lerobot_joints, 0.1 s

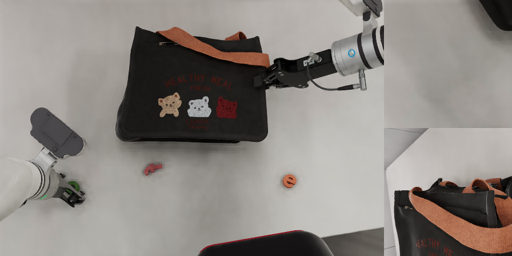R joints 49 111 -28 -37 -146 -100 165, 395 -114 147, 8 78 -62, -13 -61 -78, 10. L joints -21 -90 121 83 128 69 -160, 299 258 16, 9 -11 -99, -77 -64 0, 45. Camera 100 59 1038, 26 -4 -97, -17 -99 0
{"right_j1.pos": 49.2, "right_j2.pos": 111.0, "right_j3.pos": -28.1, "right_j4.pos": -36.9, "right_j5.pos": -145.7, "right_j6.pos": -100.3, "right_j7.pos": 165.4, "right_grip.pos": 16, "left_j1.pos": -20.6, "left_j2.pos": -90.4, "left_j3.pos": 120.9, "left_j4.pos": 83.0, "left_j5.pos": 128.4, "left_j6.pos": 69.2, "left_j7.pos": -160.3, "left_grip.pos": 72}

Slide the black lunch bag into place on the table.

{"right_j1.pos": 49.4, "right_j2.pos": 108.4, "right_j3.pos": -27.7, "right_j4.pos": -31.2, "right_j5.pos": -145.4, "right_j6.pos": -97.9, "right_j7.pos": 162.8, "right_grip.pos": 0, "left_j1.pos": -20.6, "left_j2.pos": -90.4, "left_j3.pos": 120.9, "left_j4.pos": 83.0, "left_j5.pos": 128.4, "left_j6.pos": 69.2, "left_j7.pos": -160.3, "left_grip.pos": 73}
